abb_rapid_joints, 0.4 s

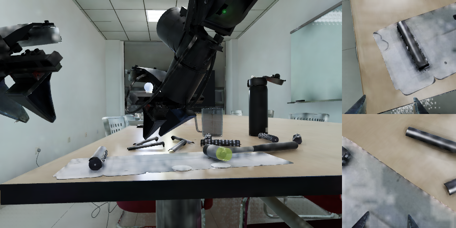R joints 41 110 74 -14 -1 -5, 377 24 56, 46 43 -78, 71 -71 2, 32. L joints -35 55 30 -21 -15 -15, 251 182 92, 69 -16 -71, -23 -97 0, 42. Camera -46 -13 97, 100 2 -2, 2 -100 -1
T_ROB_R: MoveAbsJ [40.6,110.2,74.4,-14.2,-0.8,-5.4], vmax, fine, tool0;
T_ROB_R: g_MoveTo 32.4;
T_ROB_L: MoveAbsJ [-35.0,55.1,30.3,-21.3,-15.3,-15.0], vmax, fine, tool0;
T_ROB_L: g_MoveTo 41.7;

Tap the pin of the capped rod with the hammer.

T_ROB_R: MoveAbsJ [29.1,107.6,70.7,-14.5,-20.4,-31.1], vmax, fine, tool0;
T_ROB_R: g_MoveTo 32.3;
T_ROB_L: MoveAbsJ [-34.5,55.5,30.5,-21.5,-15.5,-15.1], vmax, fine, tool0;
T_ROB_L: g_MoveTo 41.9;
